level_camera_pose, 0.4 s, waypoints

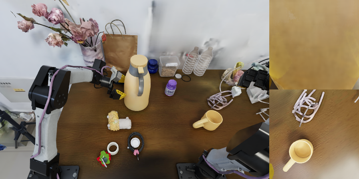R 476 395 346, 23 88 41, 86 0 -50, 94. L -33 589 516, 95 28 -12, -12 1 -99, 94. Camera 698, 2 76 65, 100 -3 0
R619599337523588541586500450094 L492647379595528488488501401094

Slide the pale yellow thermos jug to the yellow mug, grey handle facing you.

R619599337523588540586500450094 L507645373595527483483498401094
